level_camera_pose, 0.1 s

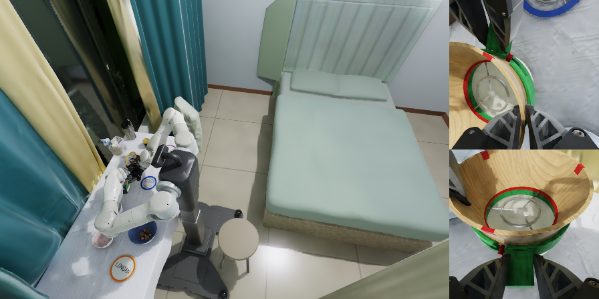R -668 1448 891, -66 68 -32, -43 0 90, 24. L -698 1414 807, -23 95 23, 62 32 -71, 3. Camera 1519, 0 78 63, 100 0 0
R333862473434568468457500590024 L325854452477595523562532429003

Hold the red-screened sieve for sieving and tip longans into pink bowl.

R333862473434568468457500590000 L325854452477595523562532429000
